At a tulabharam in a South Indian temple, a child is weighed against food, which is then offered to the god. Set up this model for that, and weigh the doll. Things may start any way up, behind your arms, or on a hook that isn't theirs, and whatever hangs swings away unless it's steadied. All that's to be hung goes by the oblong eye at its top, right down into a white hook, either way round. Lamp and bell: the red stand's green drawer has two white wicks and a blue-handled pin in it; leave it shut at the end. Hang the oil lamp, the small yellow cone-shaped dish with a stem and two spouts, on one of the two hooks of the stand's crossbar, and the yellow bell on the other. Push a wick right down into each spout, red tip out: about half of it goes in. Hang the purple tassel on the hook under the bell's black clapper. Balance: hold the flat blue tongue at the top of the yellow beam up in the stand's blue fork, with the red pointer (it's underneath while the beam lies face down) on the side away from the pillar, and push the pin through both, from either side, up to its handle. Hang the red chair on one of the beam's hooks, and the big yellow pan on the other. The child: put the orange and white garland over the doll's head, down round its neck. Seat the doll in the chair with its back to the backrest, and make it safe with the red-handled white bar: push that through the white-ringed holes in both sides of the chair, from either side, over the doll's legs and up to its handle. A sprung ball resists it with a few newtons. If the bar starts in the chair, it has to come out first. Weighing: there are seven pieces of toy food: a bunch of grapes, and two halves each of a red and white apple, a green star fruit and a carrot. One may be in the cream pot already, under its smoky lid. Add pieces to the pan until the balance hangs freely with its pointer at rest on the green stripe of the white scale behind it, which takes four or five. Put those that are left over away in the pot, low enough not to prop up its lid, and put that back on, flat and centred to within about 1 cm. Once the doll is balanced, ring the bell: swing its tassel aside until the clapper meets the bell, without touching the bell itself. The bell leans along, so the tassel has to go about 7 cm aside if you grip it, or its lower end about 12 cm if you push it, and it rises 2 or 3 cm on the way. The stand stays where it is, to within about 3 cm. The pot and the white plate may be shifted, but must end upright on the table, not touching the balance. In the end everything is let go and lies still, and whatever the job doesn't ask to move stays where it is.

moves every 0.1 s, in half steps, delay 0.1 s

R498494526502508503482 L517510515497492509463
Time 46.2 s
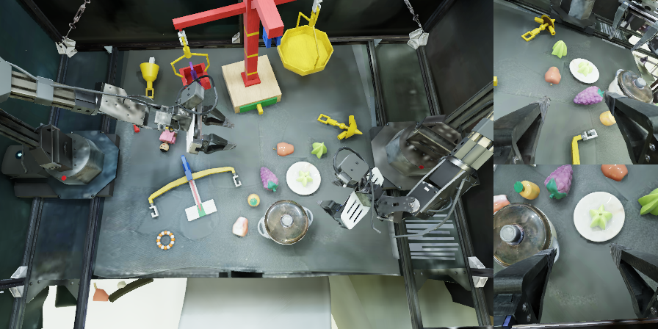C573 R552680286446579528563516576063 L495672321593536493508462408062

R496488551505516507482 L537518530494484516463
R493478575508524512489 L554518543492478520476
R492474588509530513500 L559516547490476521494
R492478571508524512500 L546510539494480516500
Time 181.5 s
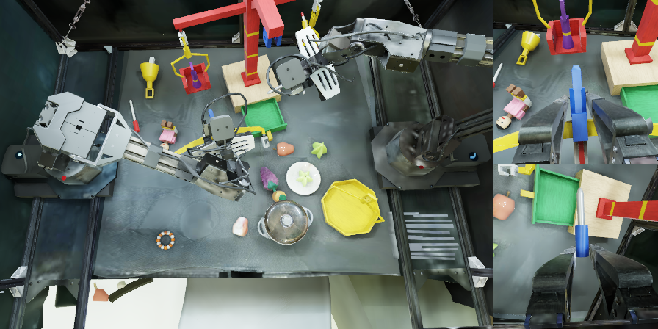C573 R533651353462589523455460580014 L484672335471531591596505529017

R533372523524510517490 L583412550546506503490
R532378522515512519490 L580408547547508502490
R530384519507514522490 L580406542549508501490
R521394513497512524490 L575406539549508501490
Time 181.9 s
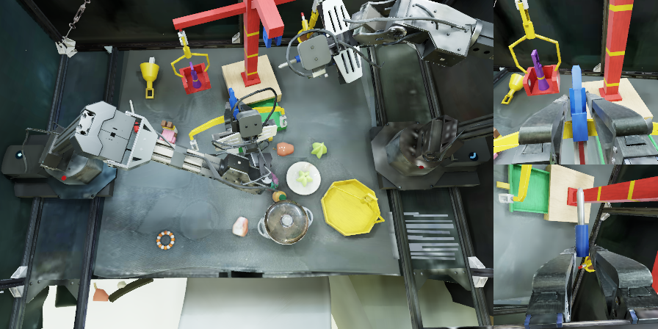C573 R538632355455583534463449577014 L497660343474503597597504526017

R512404511490510524490 L568402536546506500490
R502418506484502523490 L561402529547506502490
R492430503481498522490 L555400523547504502490
R494452502487500516490 L543408517543502502490
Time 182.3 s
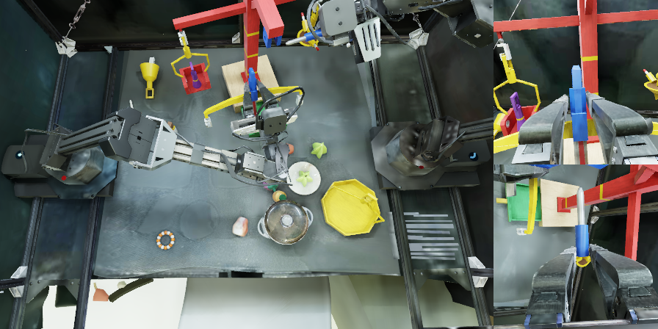C573 R539619356446580528471452582014 L508648350478475594597504524017

R496474501494502509490 L532418507536500500490
R497488502 L524430503528502498490
R497490502 L517440500522502497490
R497490502 L513446498519502496490
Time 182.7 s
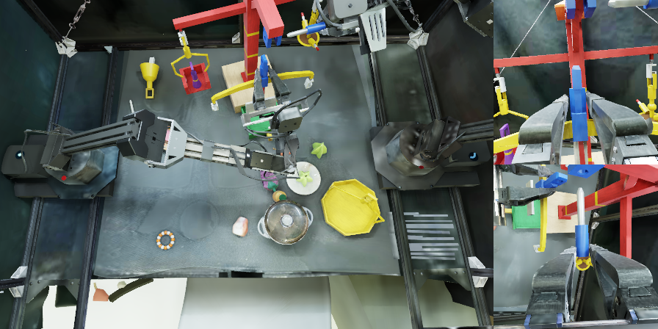C573 R539617356444579526472453584014 L512640351478458588597504526017

R497492502 L509448499517500496490
R497494502 L506452498513500494490
R498496501 L504454499511502495490
R498500501 L505458497511502495490
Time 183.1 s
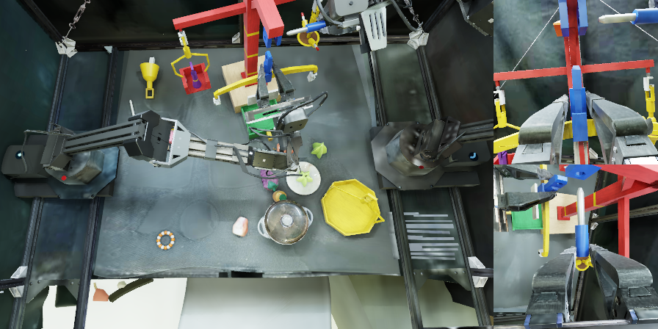C573 R539616356444578526473453584014 L514636351478451584596504527017

L503458498509500496490
L503460498509500496490
L502460499508502494490
L499464498504502492490
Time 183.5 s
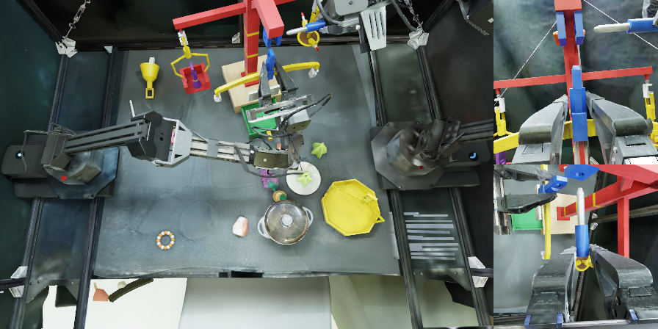C573 R539616356444578526473453584014 L515634351479446582596504528017

L498466501503502493490
L498470497502502492490
L497470499502502492490
L496470498502502492490
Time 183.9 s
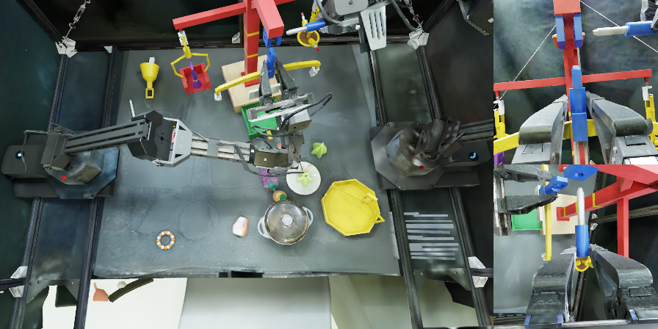C573 R539616356443578526473453584014 L515634351479446581596504528017

L497472499502502492490
L496472498500502493490
L496478498
L496480498
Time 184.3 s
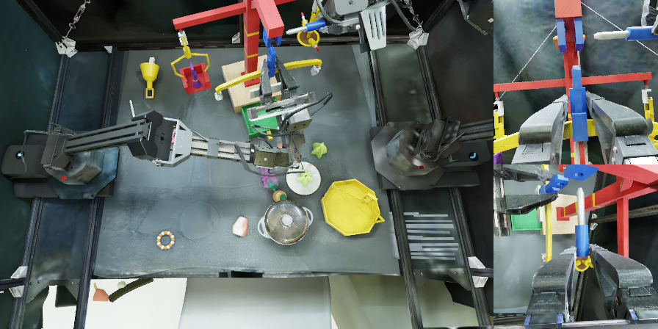C573 R539616356443578526473453584014 L515633351479446581596503527017

L496482498
L496484501
L498494501
L499496498
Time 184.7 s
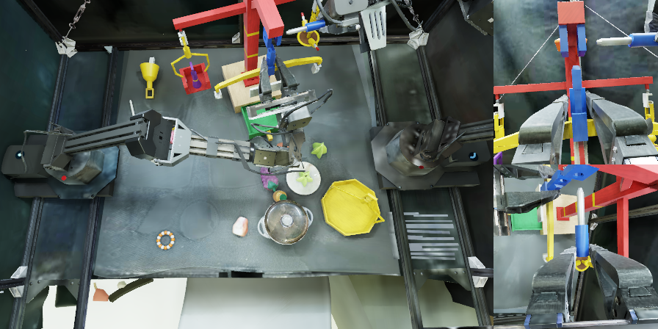C573 R539616356443578526473453584014 L514631351478446581596501527017

hold
hold
L502504499
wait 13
R496500498501500497490 L500496500
R492498496503500493490 L498490501
